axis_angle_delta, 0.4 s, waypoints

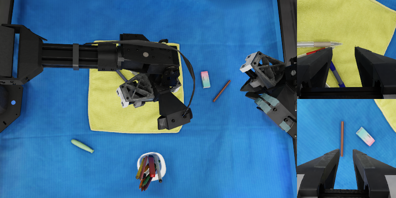R 0 -249 167, 0 38 -93, 59 75 31, 15. L -13 16 109, -20 30 -93, -35 87 35, 26. Camera -162 4 791, 22 -1 -98, 1 -100 2

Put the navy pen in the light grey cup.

right position: 0.0 0.0 0.0; gripper: 1.6
left position: 5.8 2.6 -4.1; rotation: -0.03 -0.94 0.33 32.8; gripper: 2.7
